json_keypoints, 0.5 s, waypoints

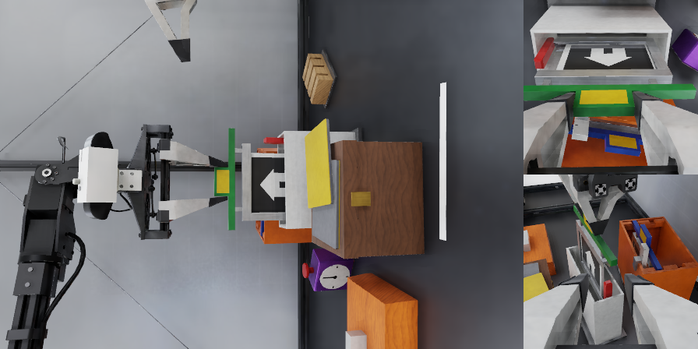R 168 -145 241, 32 93 -18, 95 -32 4, 25. L 199 24 199, 1 1 -100, -10 100 1, 40. Camera -297 11 227, 98 1 -17, -17 0 -98
{"right": {"points": [129.5, -256.4, 262.9, 146.6, -137.7, 240.2, 189.4, -152.1, 241.8]}, "left": {"points": [197.7, 23.2, 319.0, 196.0, 54.1, 199.3, 201.9, -5.4, 198.8]}}

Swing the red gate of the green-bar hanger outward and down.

{"right": {"points": [150.7, -204.9, 265.6, 149.0, -85.1, 242.5, 192.7, -92.4, 244.1]}, "left": {"points": [175.5, 25.7, 395.9, 185.8, 36.6, 276.5, 187.5, 16.7, 276.5]}}
